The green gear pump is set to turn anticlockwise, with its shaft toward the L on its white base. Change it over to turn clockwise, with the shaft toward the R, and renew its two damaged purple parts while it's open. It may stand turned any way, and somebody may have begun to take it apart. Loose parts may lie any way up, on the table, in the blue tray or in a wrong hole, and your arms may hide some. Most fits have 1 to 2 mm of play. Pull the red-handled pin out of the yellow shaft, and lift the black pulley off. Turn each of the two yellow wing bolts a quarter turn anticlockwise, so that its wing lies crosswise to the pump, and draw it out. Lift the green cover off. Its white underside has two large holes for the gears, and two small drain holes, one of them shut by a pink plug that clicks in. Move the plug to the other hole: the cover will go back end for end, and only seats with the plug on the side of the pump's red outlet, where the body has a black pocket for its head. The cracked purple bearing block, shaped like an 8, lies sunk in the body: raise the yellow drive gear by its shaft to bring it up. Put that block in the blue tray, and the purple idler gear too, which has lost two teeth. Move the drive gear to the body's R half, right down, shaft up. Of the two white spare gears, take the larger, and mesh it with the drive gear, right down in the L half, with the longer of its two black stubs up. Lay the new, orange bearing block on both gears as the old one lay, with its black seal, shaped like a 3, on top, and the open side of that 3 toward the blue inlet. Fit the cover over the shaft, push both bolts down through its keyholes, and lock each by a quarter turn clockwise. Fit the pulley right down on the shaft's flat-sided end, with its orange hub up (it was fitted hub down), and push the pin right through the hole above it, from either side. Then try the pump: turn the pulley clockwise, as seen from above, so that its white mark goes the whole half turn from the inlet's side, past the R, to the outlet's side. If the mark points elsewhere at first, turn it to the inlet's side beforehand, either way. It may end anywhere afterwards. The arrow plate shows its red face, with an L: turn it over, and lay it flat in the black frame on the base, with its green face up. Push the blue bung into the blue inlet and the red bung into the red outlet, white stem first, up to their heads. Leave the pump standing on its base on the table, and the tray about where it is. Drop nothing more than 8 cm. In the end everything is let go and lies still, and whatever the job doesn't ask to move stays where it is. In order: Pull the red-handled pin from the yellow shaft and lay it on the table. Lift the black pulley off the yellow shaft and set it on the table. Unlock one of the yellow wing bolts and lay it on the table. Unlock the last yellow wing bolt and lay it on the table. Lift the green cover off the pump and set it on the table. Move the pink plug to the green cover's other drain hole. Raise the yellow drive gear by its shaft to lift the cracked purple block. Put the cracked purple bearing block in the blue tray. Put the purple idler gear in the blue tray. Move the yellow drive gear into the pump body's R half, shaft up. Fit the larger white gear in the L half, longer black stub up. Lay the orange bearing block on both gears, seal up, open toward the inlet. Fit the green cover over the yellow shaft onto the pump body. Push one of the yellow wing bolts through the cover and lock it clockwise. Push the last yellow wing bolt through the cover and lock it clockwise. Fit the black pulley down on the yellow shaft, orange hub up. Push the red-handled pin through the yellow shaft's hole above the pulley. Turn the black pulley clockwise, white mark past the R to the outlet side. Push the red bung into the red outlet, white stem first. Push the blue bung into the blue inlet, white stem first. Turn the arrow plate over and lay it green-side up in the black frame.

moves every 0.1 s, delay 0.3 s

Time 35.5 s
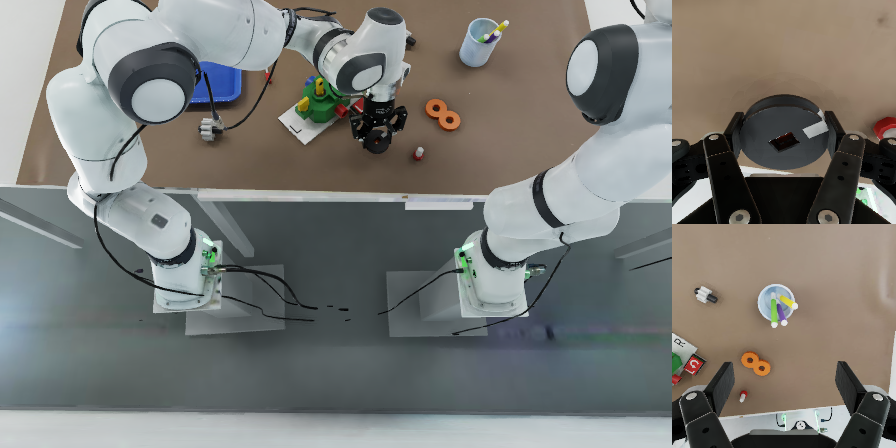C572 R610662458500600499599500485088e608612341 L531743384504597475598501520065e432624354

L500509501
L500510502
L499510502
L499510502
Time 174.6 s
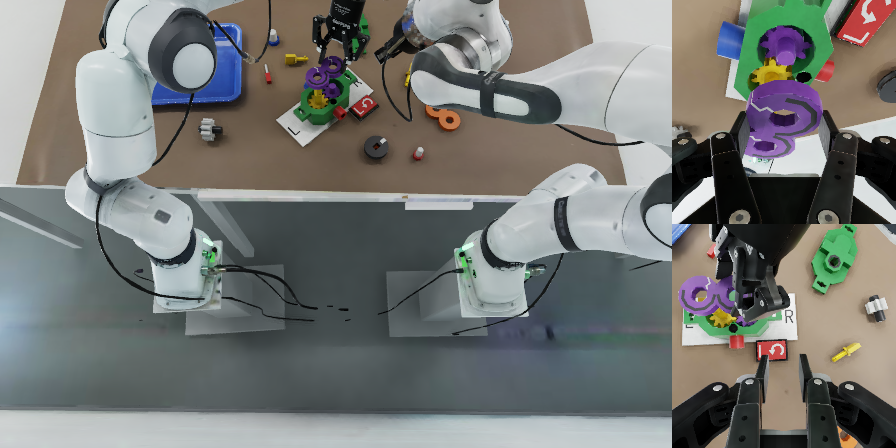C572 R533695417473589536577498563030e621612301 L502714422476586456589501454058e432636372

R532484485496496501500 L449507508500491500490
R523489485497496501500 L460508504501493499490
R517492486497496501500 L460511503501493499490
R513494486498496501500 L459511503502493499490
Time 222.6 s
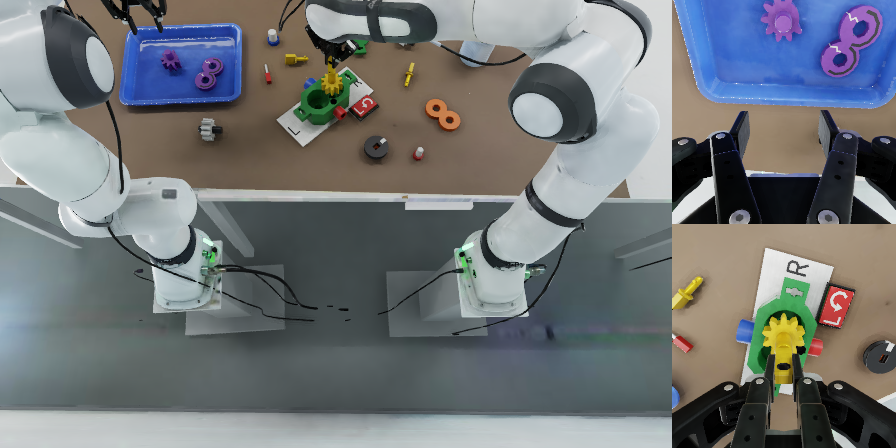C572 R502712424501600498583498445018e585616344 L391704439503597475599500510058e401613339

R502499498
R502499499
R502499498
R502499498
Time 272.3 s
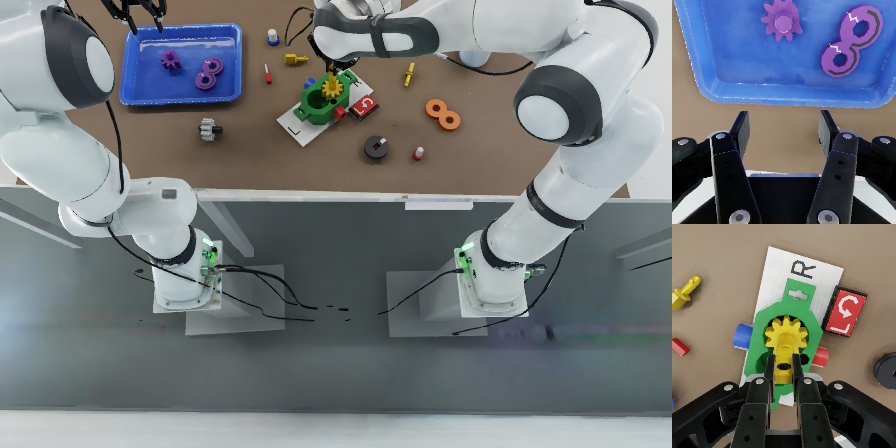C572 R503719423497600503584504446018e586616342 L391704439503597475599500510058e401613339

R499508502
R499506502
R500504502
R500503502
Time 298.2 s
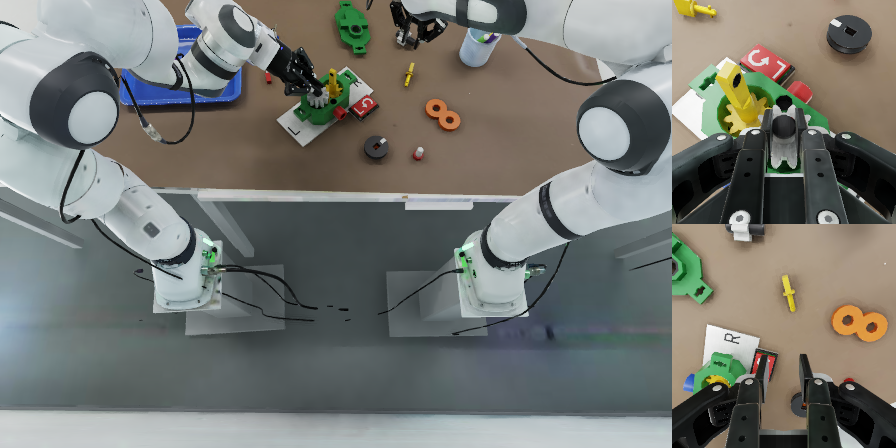C572 R550704432498600502584503447031e605610327 L494726414570570489484501401020e407612334

L501504501
L501504501
L501504501
L501504501
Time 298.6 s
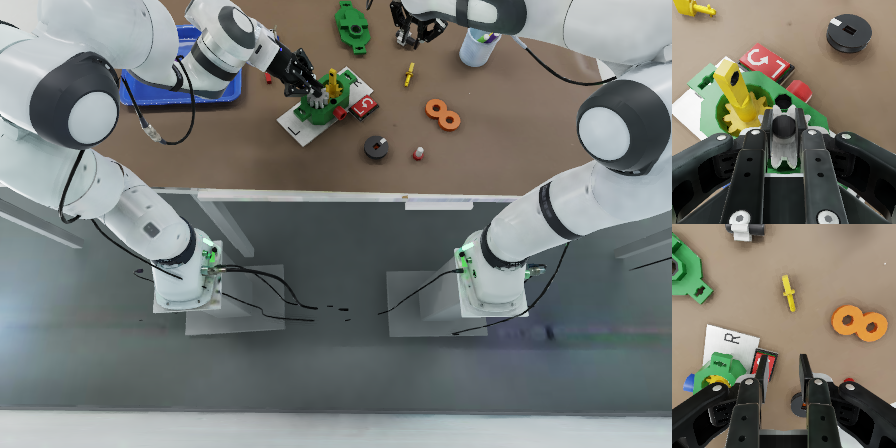C572 R550704432498600502584503447031e605610327 L494726413570570490484501401020e407612334

L501504501
L501504501
L501503501
L501503501
L501502501
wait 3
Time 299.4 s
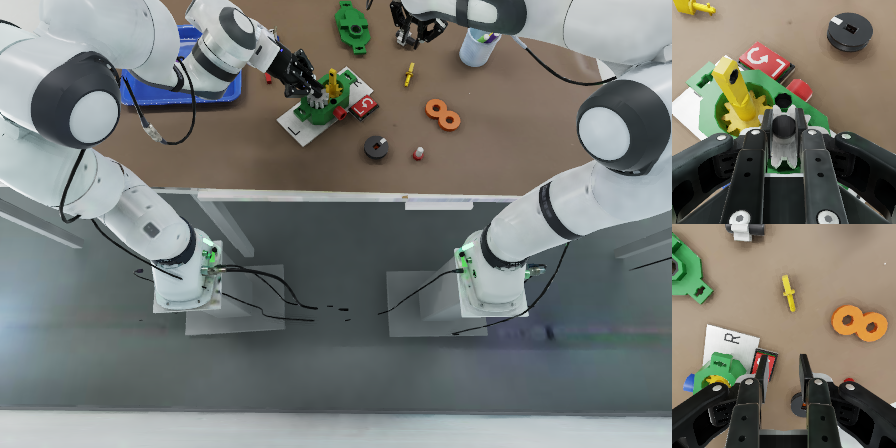C572 R550704432498600502584503447031e605610327 L494727414570571489484501401020e408612334

L500502501
L500504501
L500505501
L500506501
L500506501
L500506501
L500506501
L500506501
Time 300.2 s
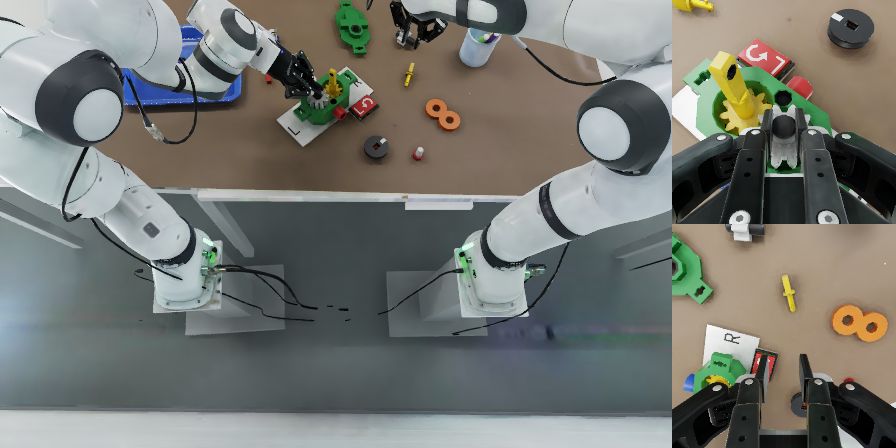C572 R550704432498600502584503447031e605610327 L494729414570571489484501401020e408612335

L500504501
L500502501
hold
hold
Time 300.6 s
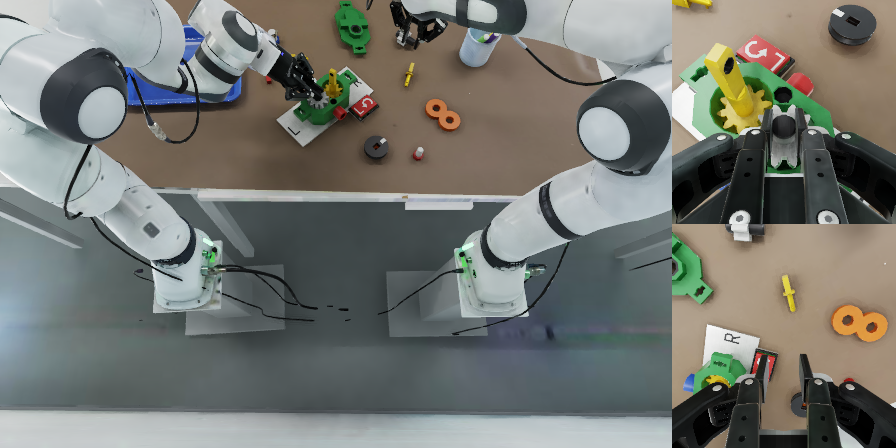C572 R550704432498600502584503447031e605610327 L494731414570571489484500401020e409613336

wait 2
L500503501
L500507501
L500508501
L500509500
L500509500
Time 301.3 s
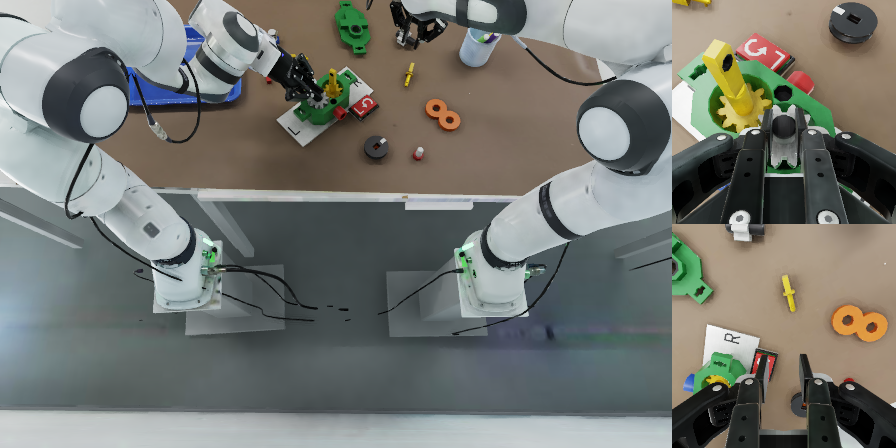C572 R550704432498600502584503447031e605610327 L494731414570571489484501401020e410613337

L500508500
L500508500
L500507500
L500505500
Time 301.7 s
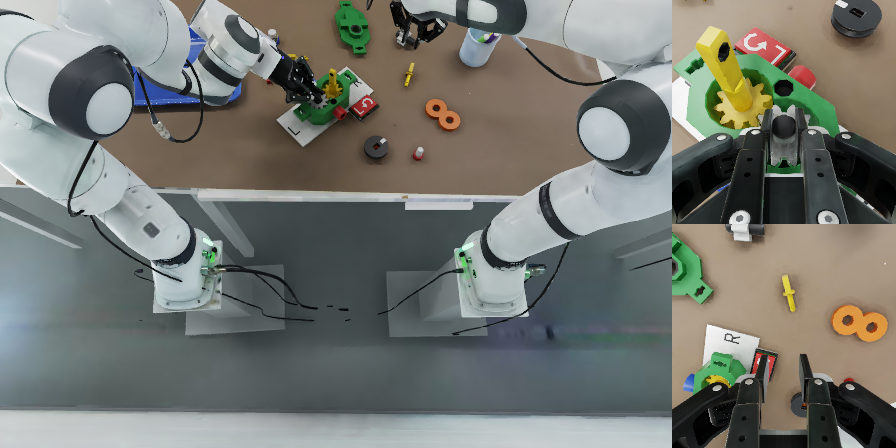C572 R550704432498600502584503447031e605610327 L494734414570571489484501401020e411613338

L500503500
L500503500
L500503500
L500503500
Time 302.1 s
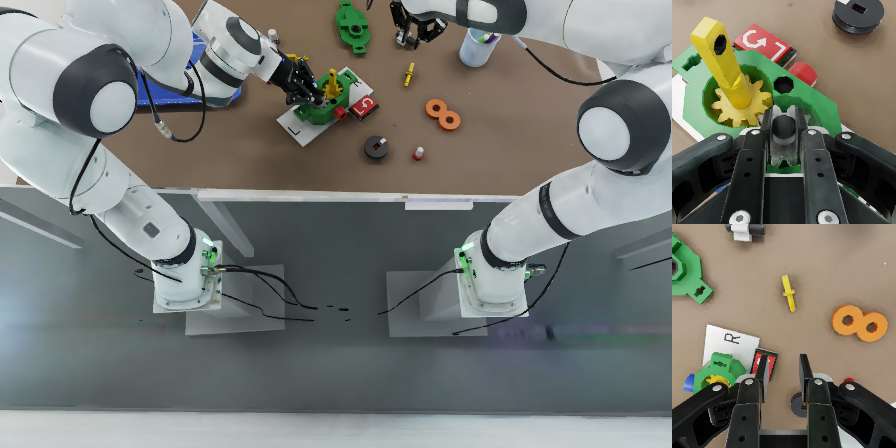C572 R550704432498600502584503447031e605610327 L494735414570570489484501401020e412613339

L500503500
L500503500
L500503500
L500503500
L499503500
L499503500
L499503500
L499503500
L499503500500499501514
L499503500500499501513
L499503500500500501513
L499502500500500501506
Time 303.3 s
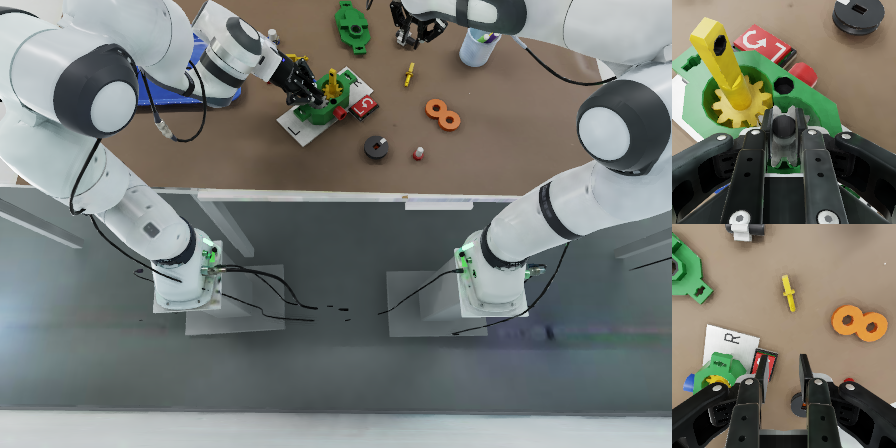C572 R550704432498600502584503447031e605610327 L495735414570570489484501401020e412613339

hold
hold
L498499500
L498499500
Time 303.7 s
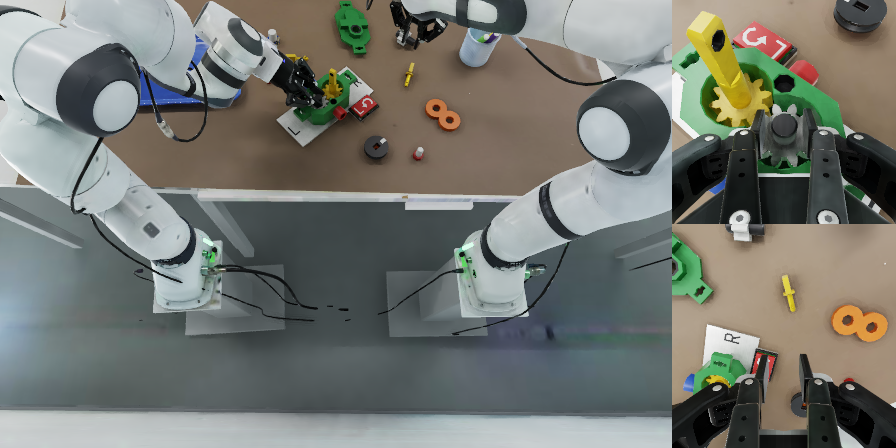C572 R550704432498600502584503447031e605610327 L495736414570571489484501401033e412614339

L498499500
L498499500
L498499500
L498499500
L498499500
L498499500
L498499500
L498499500
L498499500
L498499500
L498499500
L498499500
L498499500
L498499500
L498499500
L498499500
R503502498500498500540 L495496500
R505504496500497500540 L492493500
R512509491500491500540 L485485501
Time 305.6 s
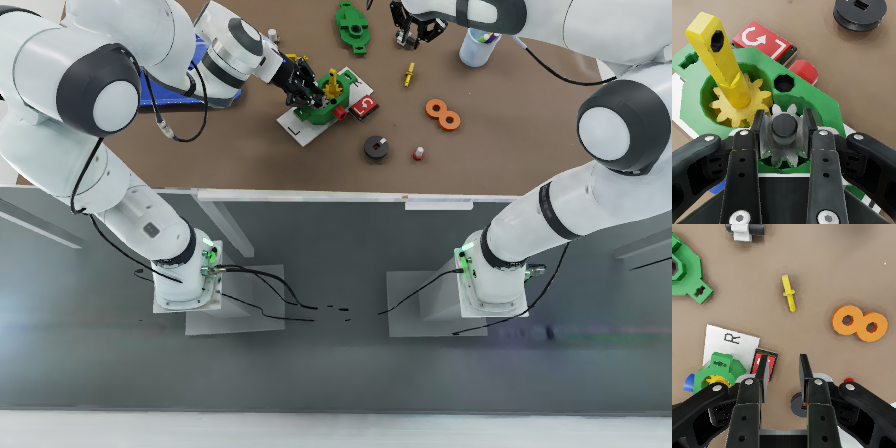C572 R550704432498600502584503447031e605610327 L495736414570571489484501401033e412614339

R518514488500487500540 L479478502
R523518485500482500527 L470469503499497500500
R526521483501480500513 L465462503498495500500
R523519485501482501500 L468463502497495499500
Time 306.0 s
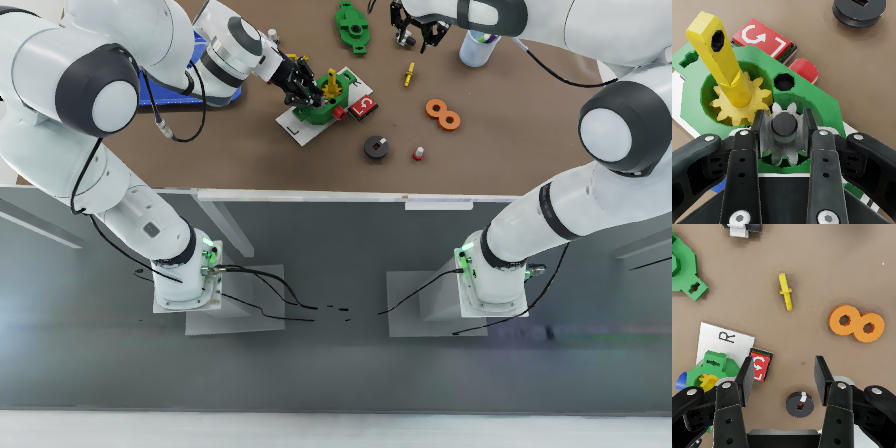C572 R551705430499600501586502450063e606609326 L493736414568572489483501401033e411613339

R523518485502482501500 L469463498495493501500
R523517485502482500500 L470464494493492503500
R524518485502481500500 L469464494492490505500
R524518485502481500500 L467463494492489505500
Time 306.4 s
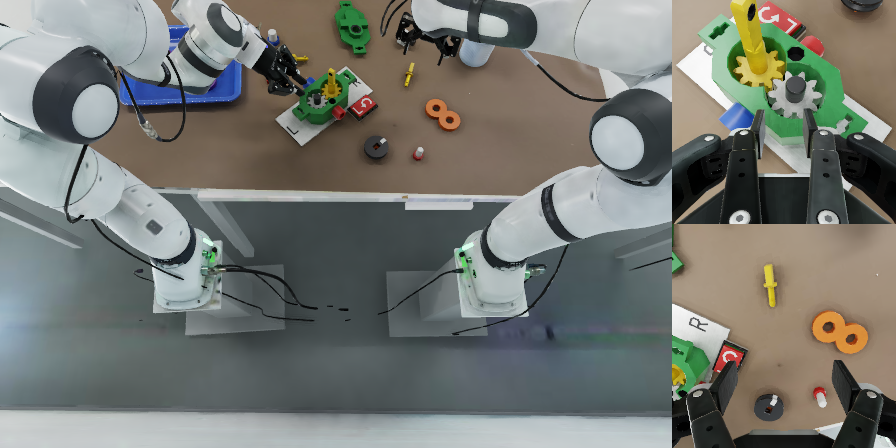C572 R558711425498600499594501466083e609609322 L482729419565576492488500401033e406612333

R525518485502481500500 L466463494492489506500
R525518485503481500500 L465464494492489506500
R525518485503480500500 L466465494492489507500
R525518485503480500500 L467465495492489507500
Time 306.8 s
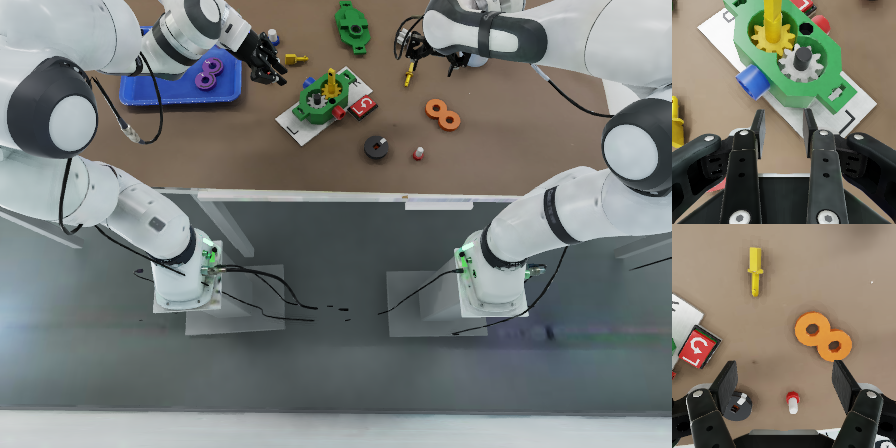C572 R566718419499600498599501485083e612609318 L468721422557582495500493400033e399611325

R524517485502481500500 L470466497492490507500
R526518484502480500500 L473467498492490506500
R525518484502479500500 L477470498493492505500
R523515487502481501500 L483475497494493504500
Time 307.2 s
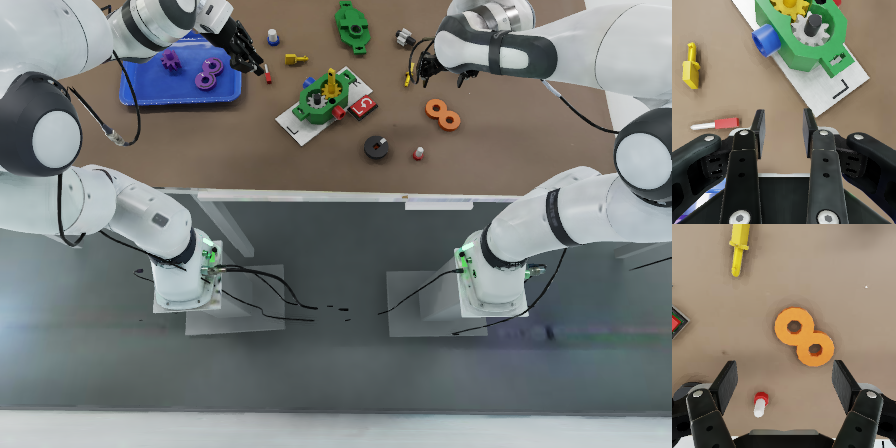C572 R573725414500600498600500504083e616610314 L455714423548588496514488402033e396611318

R518515490503485501500 L491480495495496502500
R514513494503488501500 L498484493496497501500
R511512496503491500500 L502486492496499500500
R509510498502493500500 L503487491496499500500
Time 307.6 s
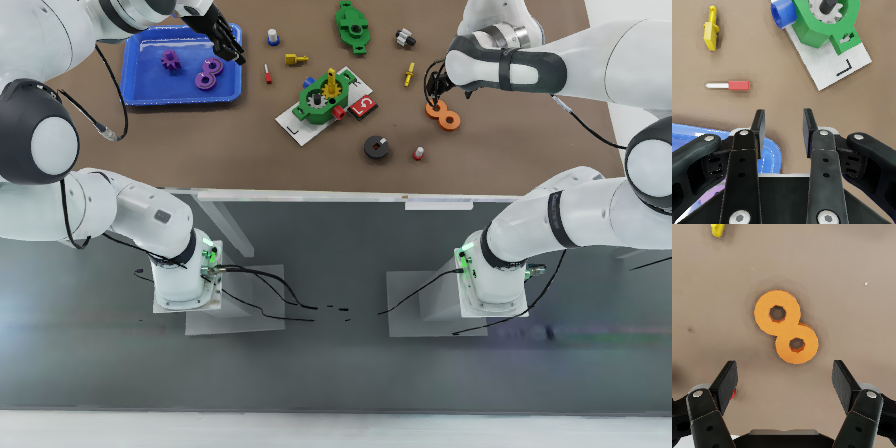C572 R579731408500600497598501522083e619610311 L446708425542591497523486404033e396612316

R508507500502494500500 L504487491497500499500
R507504503502495500500 L505488491497500499500
R506504505503496500500 L506489491497500498500
R505505506503497501500 L507489491497500498500
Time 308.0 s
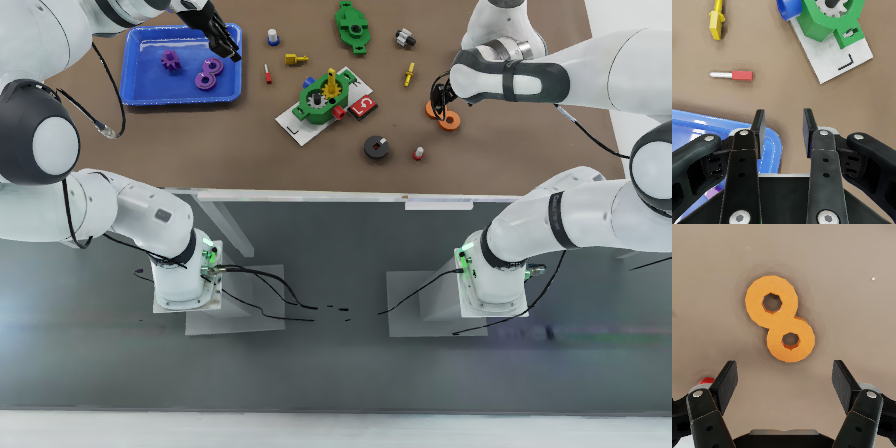C572 R581735406500600497596501528083e620610310 L444707426540591496525485405033e396612315

R504507506502498501500 L507489491498501498500
R504506506 L507490491498501498500
R504504506 L508490491498501498500
R503503507 L508490491498501498500
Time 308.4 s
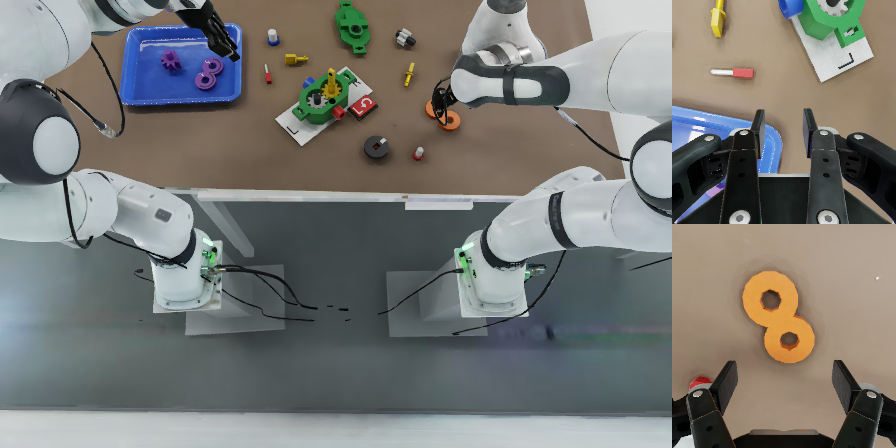C572 R582736405500600498595501531083e620610310 L444707426540592496526485405033e396612315

R502502508 L508490491498501498500
R502501508 L507490491498501498500
R502501508 L507490491498501498500
R502501508 L507490492
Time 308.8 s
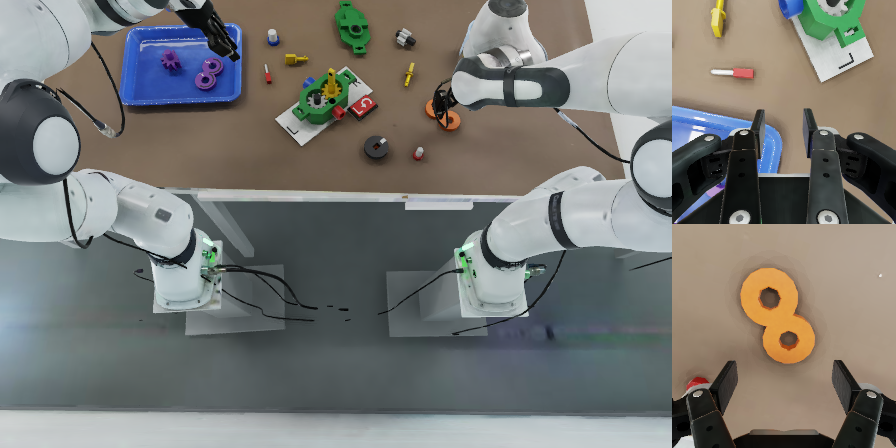C572 R582737405499600498595501531083e620610310 L444707426540592496526485405033e396612315

R502501508 L506492493
R502501508 L506492493
R503501507 L505493493
R503502505 L505493493
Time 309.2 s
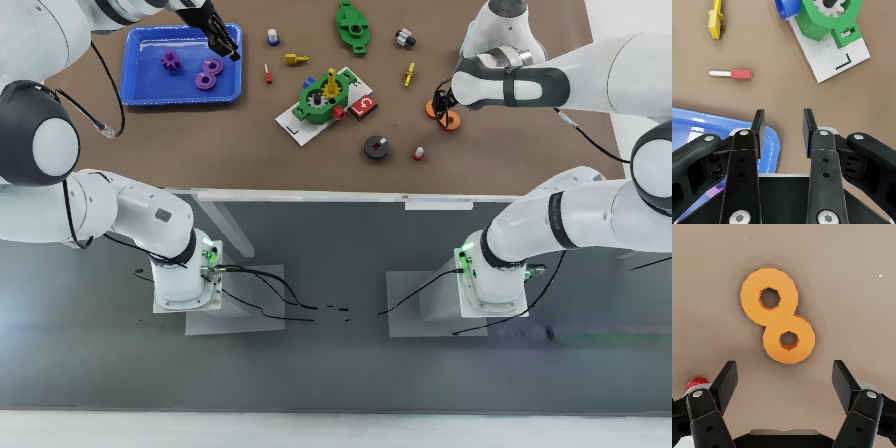C572 R582737405499600498595501531083e620610310 L444706425540592496526484405033e396612315

R502502504 L505493493
R502502504 L505493493
R502502503 L505493493
R502502503 L505493495
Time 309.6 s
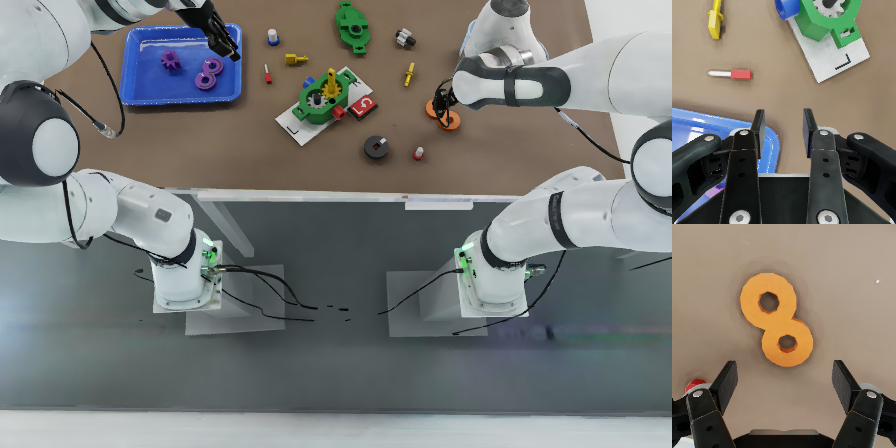C572 R583737406499600499595502532083e620610310 L444706425540592496526484405033e396612315

R502502503 L504495497
R502502503 L503497499
R502502503 L503499500
R502501503 L503500500
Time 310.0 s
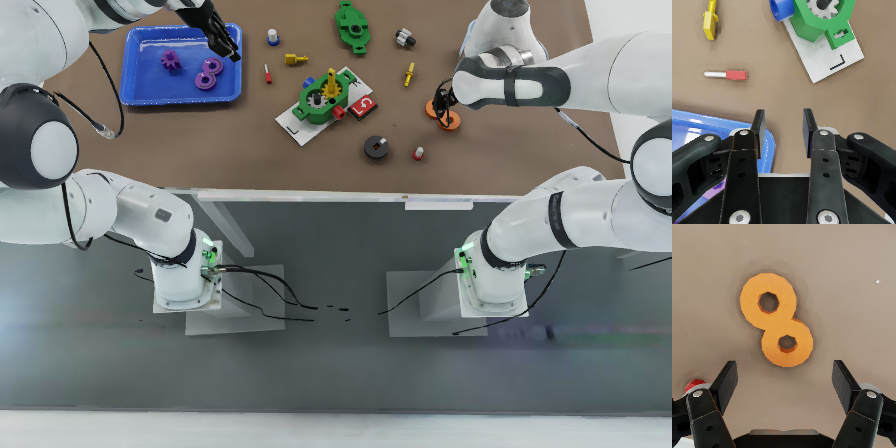C572 R583737406499600499595502532083e620610311 L445705424540591494525483405033e396612314

R501501503 L503500500
R501500503 L503500500
R501499503 L502500500
R501498503 L502500500
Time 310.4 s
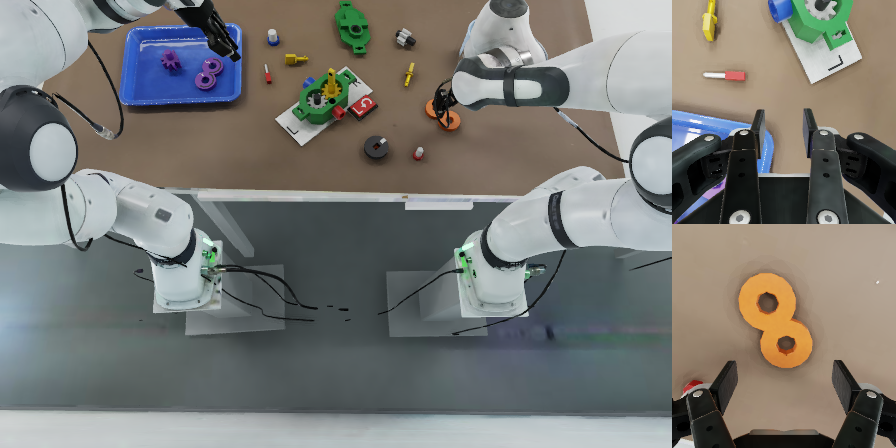C572 R583738406499600499595501532083e620610311 L445704423540591494525483405033e395612313

R501498503
R501498503
R501503503
R501508504501500499500
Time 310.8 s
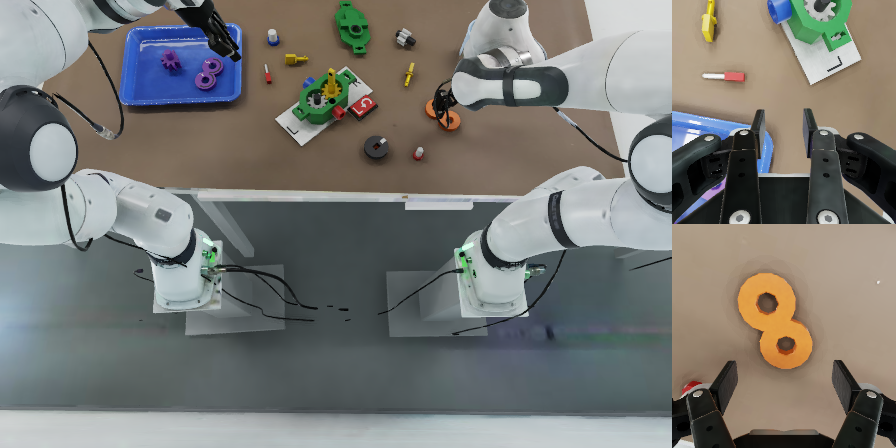C572 R583738406499600499595501532083e619610312 L445704423541591494525483405033e395612313

R501515503
R501519502
R501521500
R501518498
R501515498
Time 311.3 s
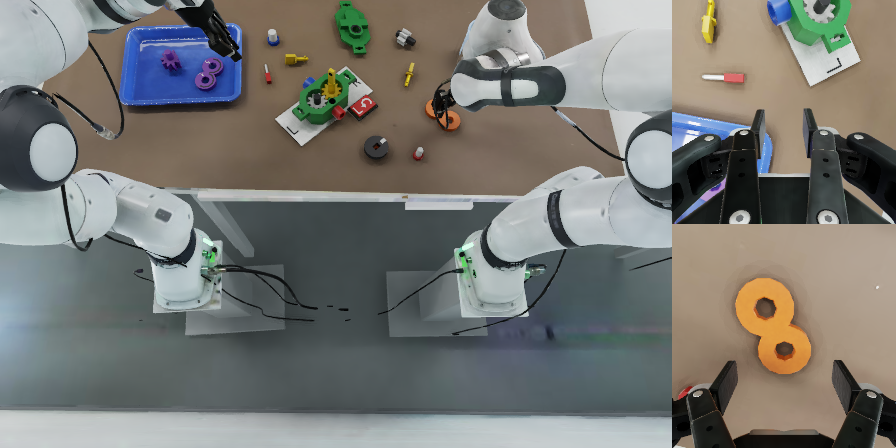C572 R583741408500600500595500532083e618610314 L445704423541591494525482405033e395612313

R501512497
R500511497
R500508496
R500508496
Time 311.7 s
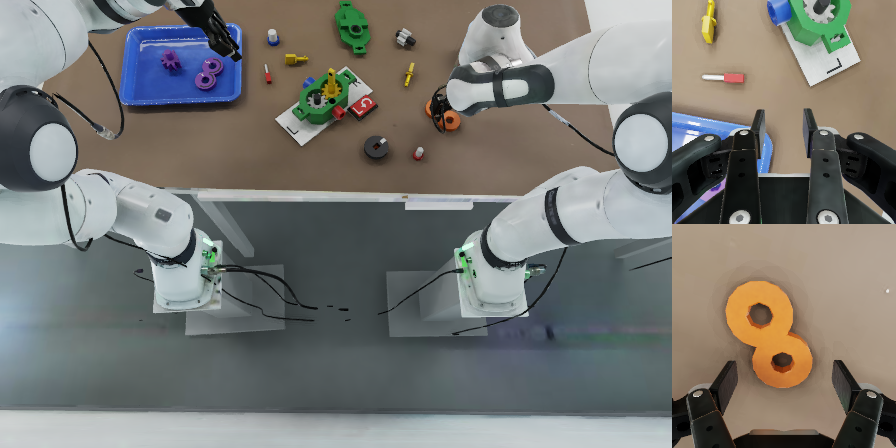C572 R583745408501600500595499532083e616609318 L446704423541591494525482405033e395612313

R499509496
R499507496
R499505496
R499503496
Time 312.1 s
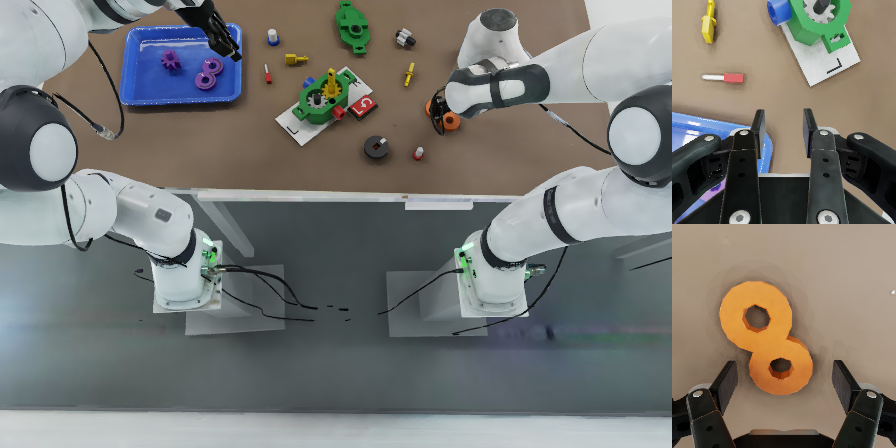C572 R583747408501600500595499532083e614609320 L446704423541591494525482405033e395612313

R499502496
R498501496
R498501496
R498500497
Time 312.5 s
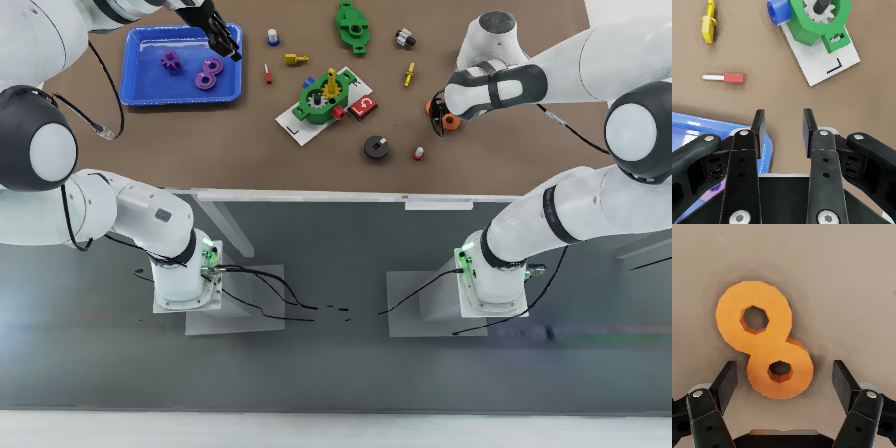C572 R584749408501600500595499532083e614609321 L446704423541591494525482405033e395612313

R498500497
R498500497
R498500497
R498500497
R498500497
R498500497
R498500497
R498499498
R498498499
R498498499
R498498499
R498498499500500501460
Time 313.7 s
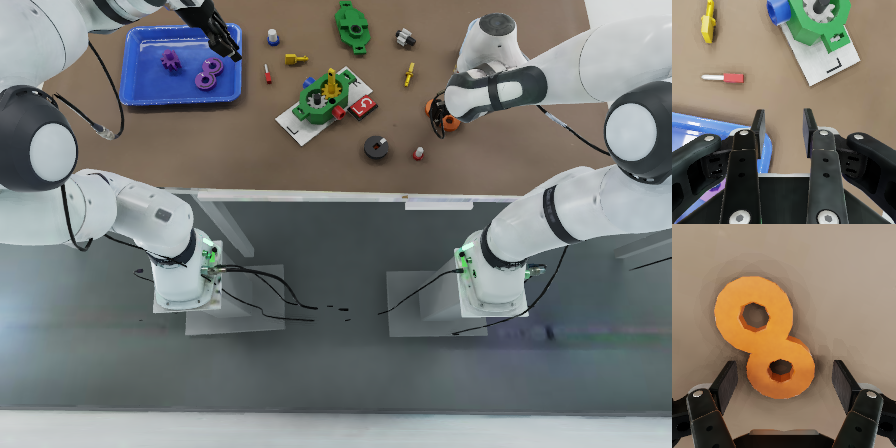C572 R584749407501600500595499532083e614609321 L445704423541591494525482405033e395612313

R498498499500500501460
R498498499500500501460
R498498499500500501460
R498498499500500501460
R498498499500500501460
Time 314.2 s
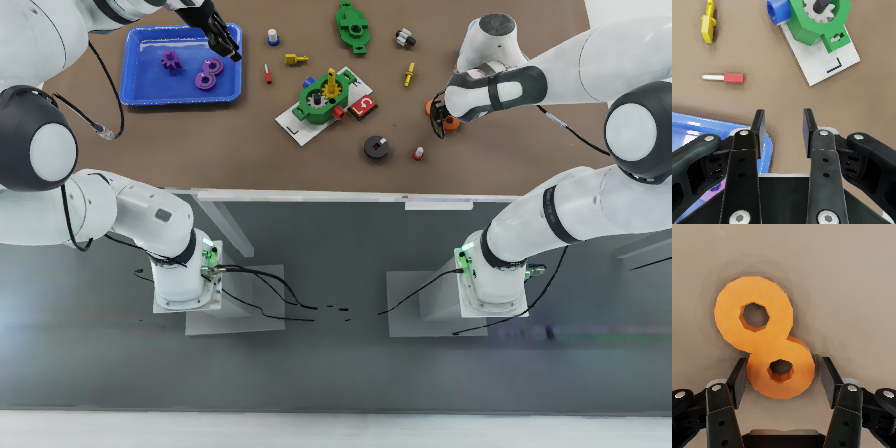C572 R584749407501600500595499533059e614609321 L445704423541591494525482405033e395612313

R498498499500500501460
R498498499
R499498499
R499498499
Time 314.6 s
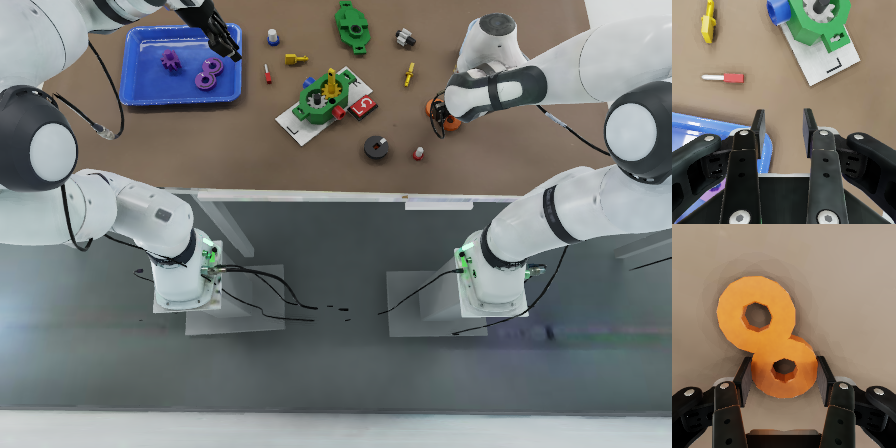C572 R583749407501600500595499533059e614609321 L445704423541591494525482405033e395612313

R499498499
R499498499
R499498499
R499498499
R499498499
R499498499
R499498499
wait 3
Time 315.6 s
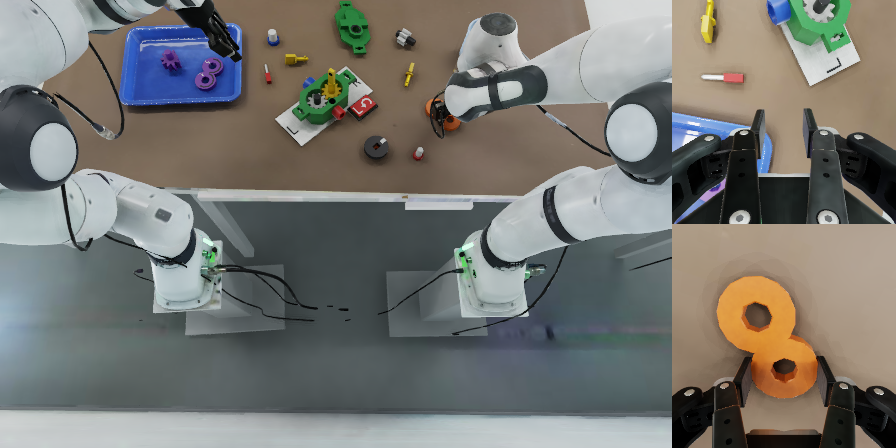C572 R583749407500600500594500533059e614609321 L445704423541591494525482405033e395612313

hold
hold
hold
R501495500
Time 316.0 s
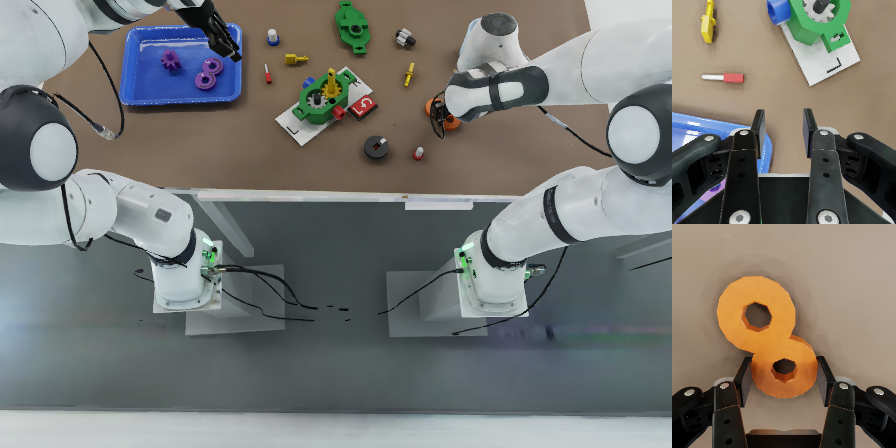C572 R583749407500600500594500533059e615609320 L445704423541591494525482405033e395612313

R501490500
R494480501497500503490
R487470502495500507490
R476466503490500512490
R468466504487500516490
R464470505485499518490
R462473507484499518490
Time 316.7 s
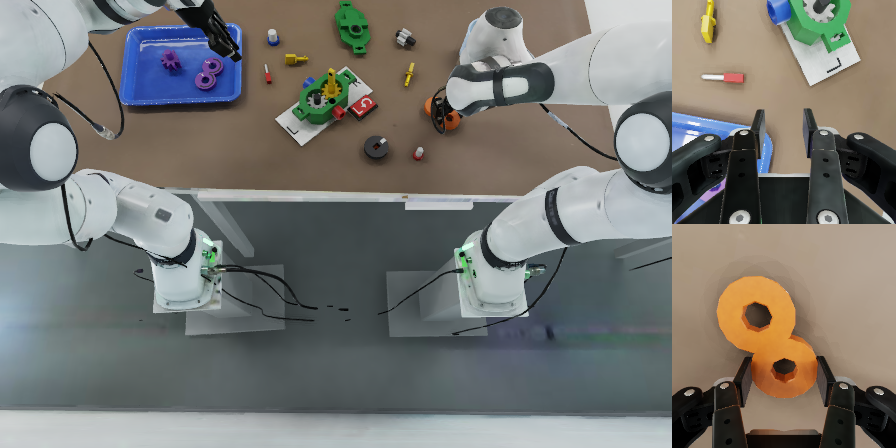C572 R580743406493600496594508532059e617610318 L445704423541591494525482405033e395612313

R462476508483499518490
R463480510483499517490
R464483512482499516490
R464486513482499515490
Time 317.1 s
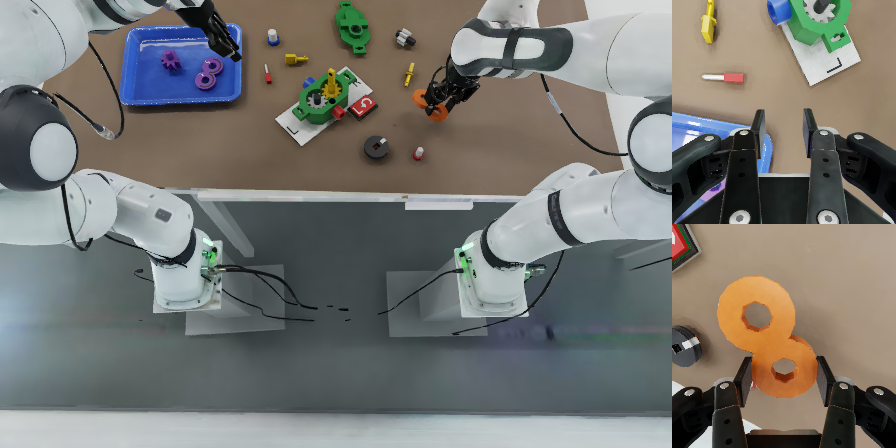C572 R567732404470593481589535529059e620610319 L445704423541591494525482405033e395612313

R464487514482499515490
R464488515482499515490
R464489515482499515490
R464490514482499515490
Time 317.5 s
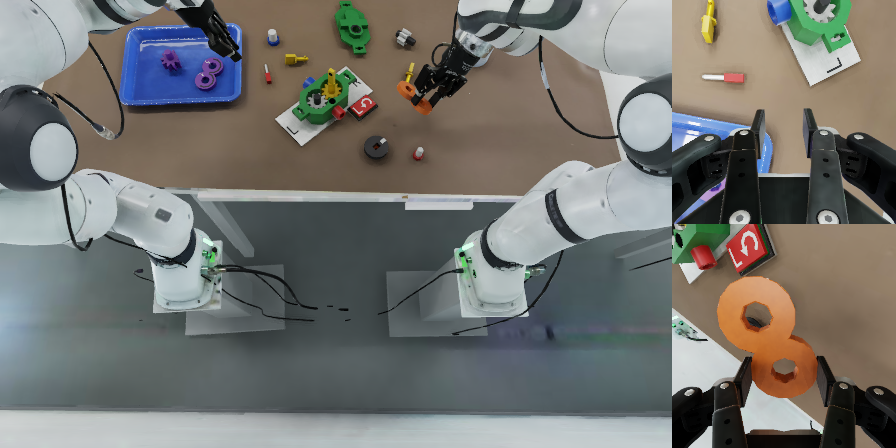C572 R555723403449579465578559521059e616610326 L445704423541591494525482405033e395612313

R464491514482499515490
R463492513482499515490
R463492512482498515490
R464493512482498515490
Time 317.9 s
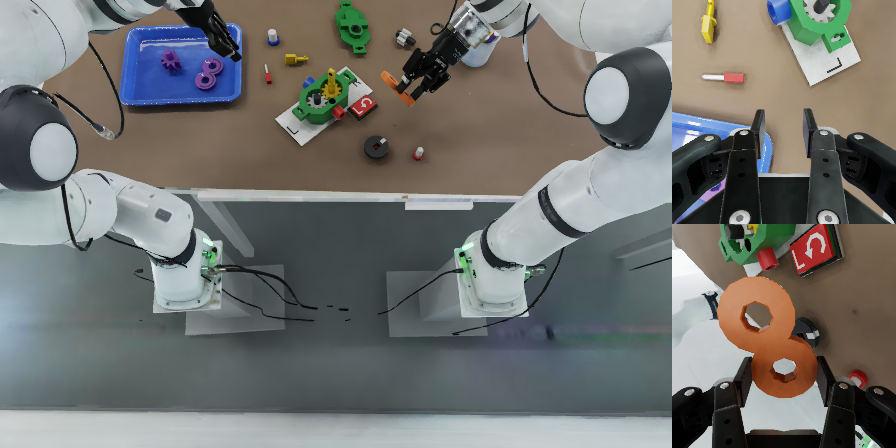C572 R544716404435561455564576511059e610611334 L445704423541591494525482405033e395612313

R465494512482498515490
R465495512482498516490
R465495511481498516490
R464496510481498516490
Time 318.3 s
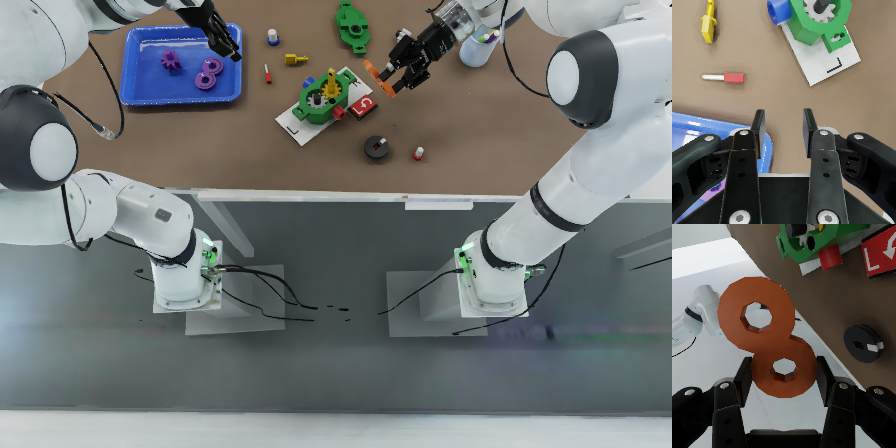C572 R530707404424534445544590495059e600614345 L445704423541591494525482405033e395612313

R463497509481498516490
R462497508481497517490
R463497507481497517490
R463497507481497517490
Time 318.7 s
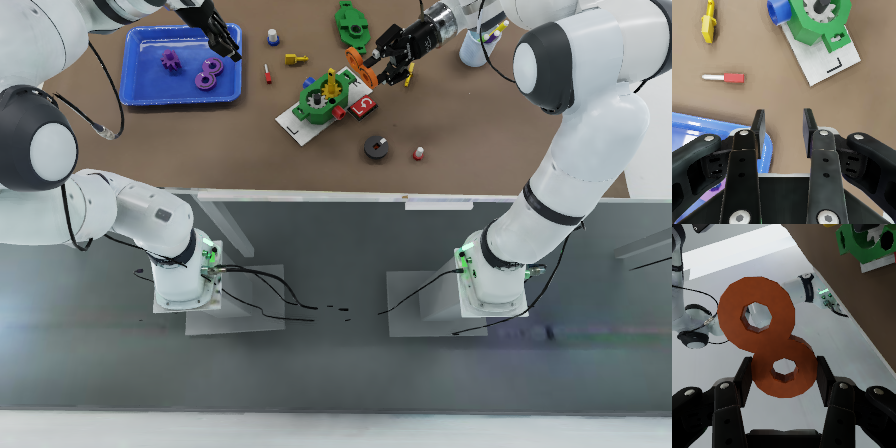C572 R520699405419511442526595481059e593618353 L445704423541591494525482405033e395612313

R467500507482497515490
R471502507484497513490
R478507507487497508490
R485509507489496505490
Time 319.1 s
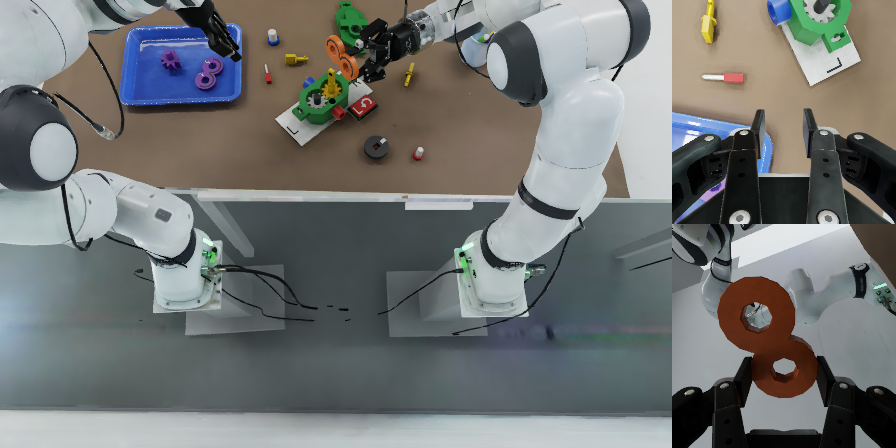C572 R509692406420483442505594466059e586624361 L445704423541591494525482405033e395612313

R491512507492496501490
R496514507494497499490
R497515507494497498490
R498516506494497497490
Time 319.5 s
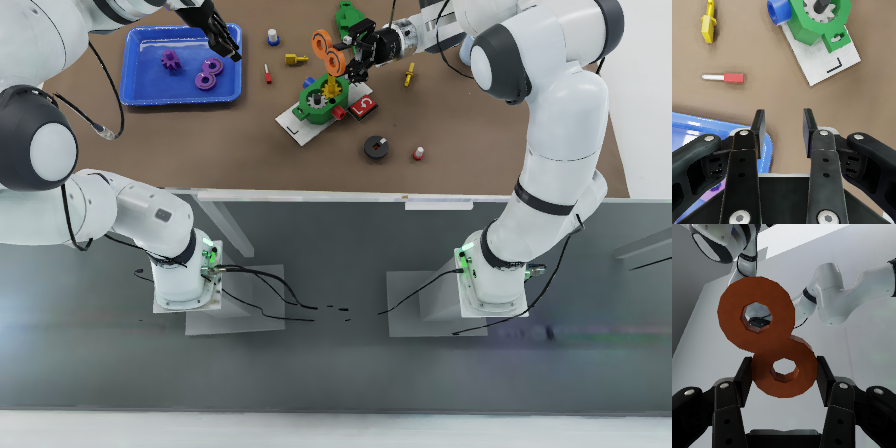C572 R502689406424468444493591458059e582628365 L445704423541591494525482405033e395612313

R497516505494497497490
R497517505494497497490
R497517504494497497490
R497517504494497497490
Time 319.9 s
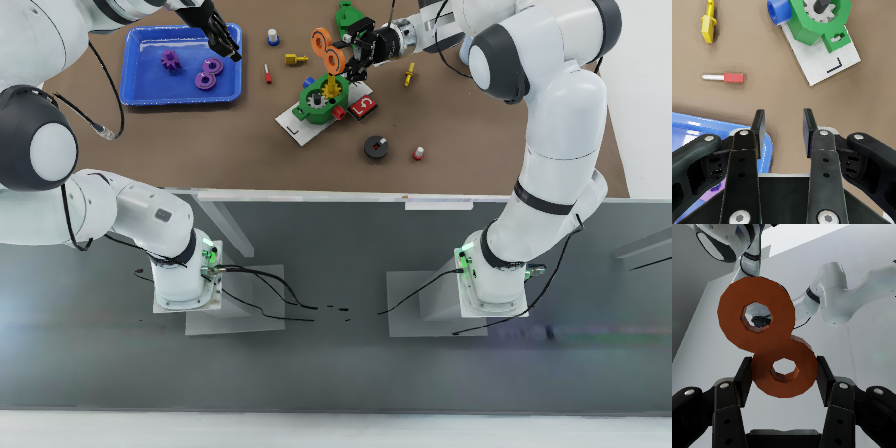C572 R502688406424467444492590458059e582629366 L445704423541591494525482405033e395612313

R497517504494497497490
R497517504494497497490
R497517504494497497490
R497516505495497497490
R498513504497498498490
R499507503
R500503501
hold
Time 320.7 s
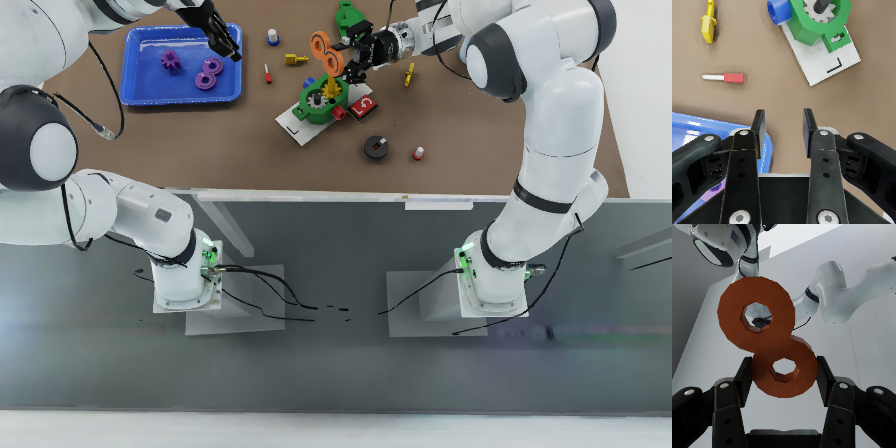C572 R501692407424466444494589454059e582631368 L445704423541591494525482405033e395612313

hold
hold
hold
L502499500498499499540
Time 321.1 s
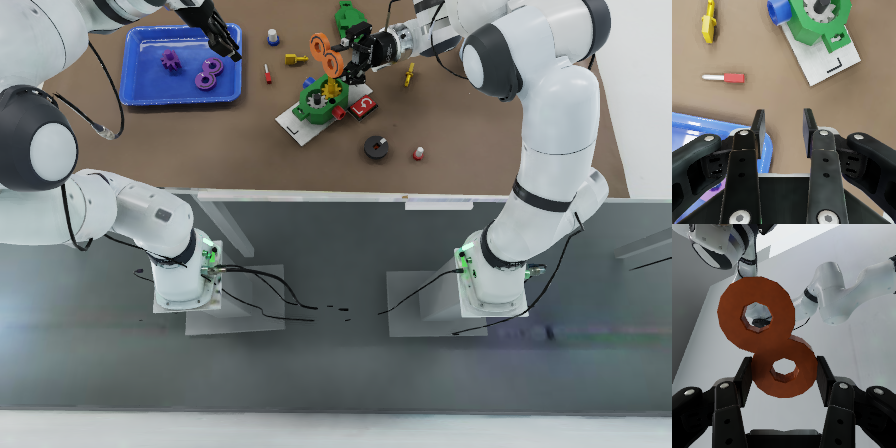C572 R501692407424466444494589454059e581632369 L445704423541591494525482405033e395612313

L503499500497497498540
L506497498494494496540
L509495497491491495534
L512492494487487493521
L515490493484484491507
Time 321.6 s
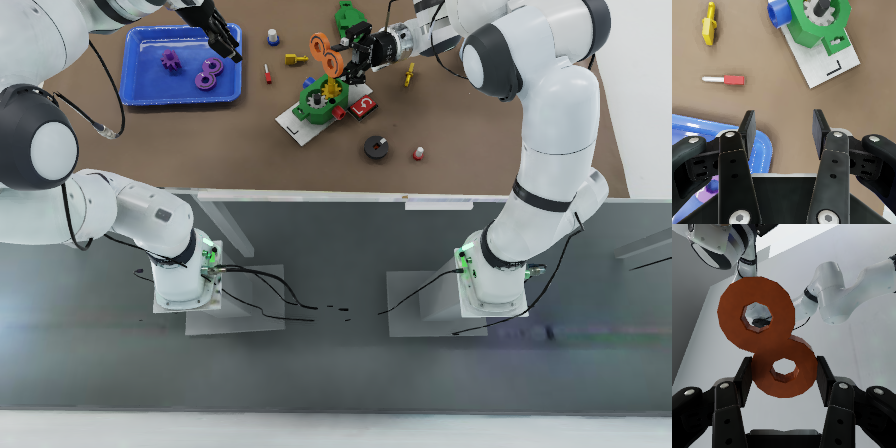C572 R501692407424466444495588453059e581632369 L447704424543590494526481405062e396612314

L517488492482482490500
L518488492481482490500
L518488491481482490500
L519488491480481489500
